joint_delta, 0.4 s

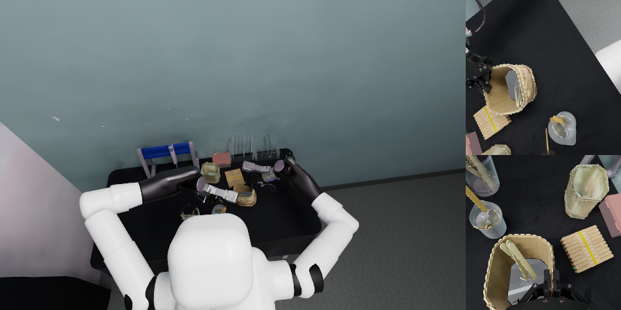R joints 64 52 -67 -83 32 25 54, 508 -136 169, 21 64 -74, 97 -21 10, 3. L joints -116 31 116 -107 -44 33 -42, 402 18 232, 17 -33 -93, -88 37 -30, 1. Camera -111 -24 1213, 62 -4 -79, -8 -100 -1

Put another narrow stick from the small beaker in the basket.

R500500500500500500500497 L539457414577369590554499
